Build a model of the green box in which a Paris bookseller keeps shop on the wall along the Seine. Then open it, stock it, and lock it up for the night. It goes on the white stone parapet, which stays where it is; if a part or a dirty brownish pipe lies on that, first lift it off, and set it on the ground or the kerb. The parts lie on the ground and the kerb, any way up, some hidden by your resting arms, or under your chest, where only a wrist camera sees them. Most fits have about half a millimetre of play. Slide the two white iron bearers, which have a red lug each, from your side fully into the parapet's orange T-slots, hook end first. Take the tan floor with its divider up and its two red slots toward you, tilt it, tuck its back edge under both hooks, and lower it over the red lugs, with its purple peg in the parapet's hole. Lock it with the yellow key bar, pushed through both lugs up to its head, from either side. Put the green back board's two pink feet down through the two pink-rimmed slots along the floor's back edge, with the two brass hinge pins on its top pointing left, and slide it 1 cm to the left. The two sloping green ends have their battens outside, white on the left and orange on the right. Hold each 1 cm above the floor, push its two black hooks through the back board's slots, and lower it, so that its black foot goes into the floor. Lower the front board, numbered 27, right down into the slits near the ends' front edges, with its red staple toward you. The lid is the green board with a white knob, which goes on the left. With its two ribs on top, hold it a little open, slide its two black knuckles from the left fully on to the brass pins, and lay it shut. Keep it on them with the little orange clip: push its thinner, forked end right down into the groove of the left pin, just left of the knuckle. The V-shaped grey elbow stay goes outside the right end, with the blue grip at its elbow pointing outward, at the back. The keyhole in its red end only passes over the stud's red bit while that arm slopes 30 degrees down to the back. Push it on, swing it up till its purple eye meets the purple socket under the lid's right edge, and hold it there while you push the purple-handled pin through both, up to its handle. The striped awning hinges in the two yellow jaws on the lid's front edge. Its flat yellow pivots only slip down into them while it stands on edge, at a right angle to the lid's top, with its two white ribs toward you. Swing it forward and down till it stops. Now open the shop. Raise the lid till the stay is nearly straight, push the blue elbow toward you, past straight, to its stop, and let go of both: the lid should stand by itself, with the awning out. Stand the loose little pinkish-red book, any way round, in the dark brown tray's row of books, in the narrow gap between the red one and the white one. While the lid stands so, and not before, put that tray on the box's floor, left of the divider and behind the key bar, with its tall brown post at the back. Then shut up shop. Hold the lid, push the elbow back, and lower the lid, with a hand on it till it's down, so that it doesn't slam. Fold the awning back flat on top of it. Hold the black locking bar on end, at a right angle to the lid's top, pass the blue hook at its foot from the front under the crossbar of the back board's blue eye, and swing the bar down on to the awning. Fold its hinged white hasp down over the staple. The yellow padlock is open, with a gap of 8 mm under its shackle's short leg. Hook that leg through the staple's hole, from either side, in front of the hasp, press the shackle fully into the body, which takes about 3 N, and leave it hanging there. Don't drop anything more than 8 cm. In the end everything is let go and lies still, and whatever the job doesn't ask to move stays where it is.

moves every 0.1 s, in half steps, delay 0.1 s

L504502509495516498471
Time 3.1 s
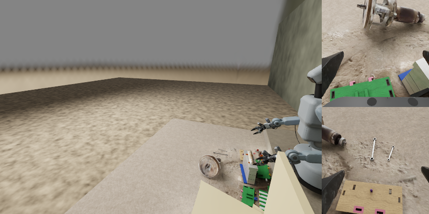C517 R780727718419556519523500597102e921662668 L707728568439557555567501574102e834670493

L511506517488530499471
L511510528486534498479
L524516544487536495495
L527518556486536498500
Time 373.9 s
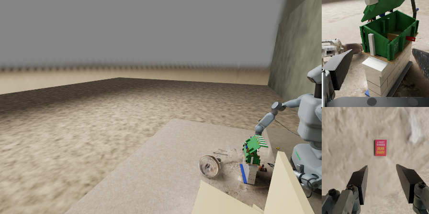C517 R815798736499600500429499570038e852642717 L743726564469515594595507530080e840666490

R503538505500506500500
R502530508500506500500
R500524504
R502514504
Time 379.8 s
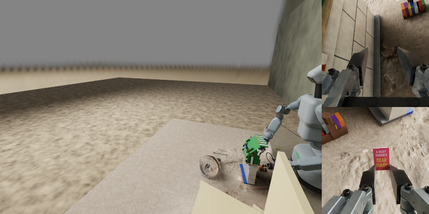C517 R792791684442571460433487573020e864651712 L765769604493560579584547472041e834677503

R498502459494502510490 L508510521496510511500e480500490
R498496445492500515490 L507514519493514517500
R503496420488498517490 L509514527494514519500
R504500449493500508490 L505508520496508511500
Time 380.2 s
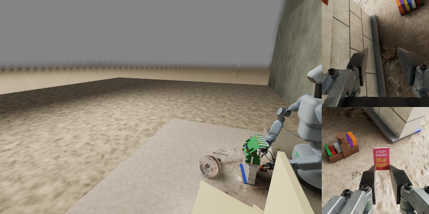C517 R790790673436562455434485573020e866656709 L766772608493563577576554463041e831677503

R504504485e519512489 L507508528496512515500
Re519508493 L505516533493520526500
L513512545493524528500e470506503
R502500504 L510508544496524529500e470506501
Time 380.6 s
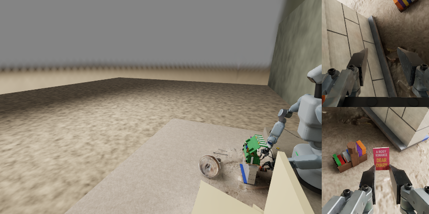C517 R791790668434559454434485574020e868659706 L768775614491565575562563453041e829679504

R504502503 L511506541496524529500
L513506540496524529500
L515500544498524528500
Re514506493 L515498544498524528500
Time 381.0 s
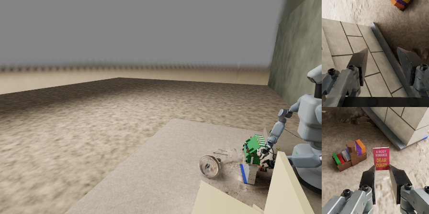C517 R791790669434560454434485574020e868659706 L769776622490566575538572442041e824680506

Re516508492 L515498544499524530500
L517496543501526529500
L520496541500526527500e464504504
L517496540500526527500
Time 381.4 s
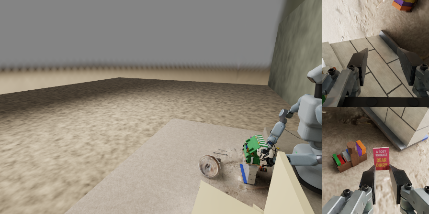C517 R791790668434559454434485574020e870660705 L772776632490564576508577436041e819681508

L522494540502526528500
L524494540502526528500
Re513506494 L529498537502528526500
Re514506493 L527496538502528526500
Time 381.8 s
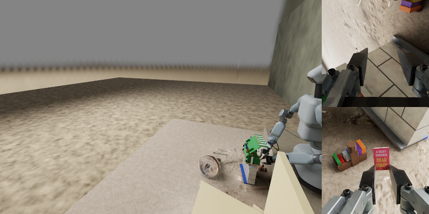C517 R791790668434560454434485574020e870660705 L776775639492561579483577438041e814682509

L528498535502526528500
L533498535504526527500
L537502531502528523500
L534504528502524521500e467502514
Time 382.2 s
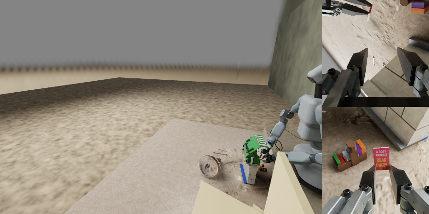C517 R791790668434560454434485574020e872661705 L782774646495558581456572446041e809683512

L521502521501516515500
L520510510501514511500
Re514506493 L514514506500510509500
Re516506492 L513516505499508507500
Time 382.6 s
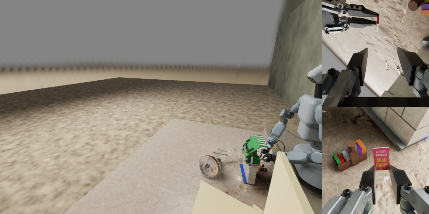C517 R791791668435560454434485574020e872661704 L786775650499557582443567452041e805684514

L513510509501508506500
L510510506501508506500
L512510505500506504500
L512510505500506504500
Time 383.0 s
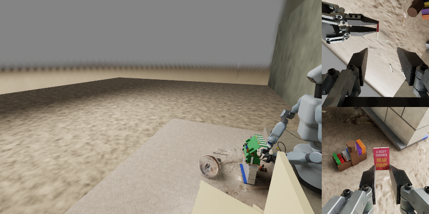C517 R791790669434560454434485574020e874661704 L789777651500557582437564456041e804684516

L510508506500506504500
L504504503
hold
hold
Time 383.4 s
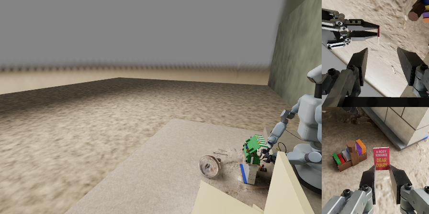C517 R791790669434560454434485574020e874661704 L790779652501557582435563457041e803685518

hold
L504512522499500503482
L504522540497500504482
L508524543498500501488
L501524529496500502500
